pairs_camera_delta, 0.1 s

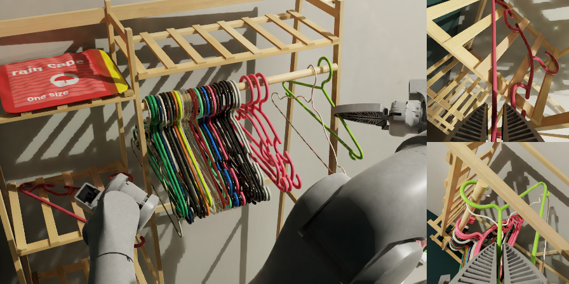R 303 -73 1270, -94 -10 33, 27 37 89, 7. L -220 207 1183, -23 32 92, 52 -76 40, 23. Camera 824, 0 -84 -54

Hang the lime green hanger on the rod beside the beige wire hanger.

R: position x=-2 y=+3 z=+0 rotation rx=-0.6 ry=-0.5 rz=+0.1 grip=-7 | L: position x=-2 y=+1 z=+2 rotation rx=+0.0 ry=-0.1 rz=+0.0 grip=-1
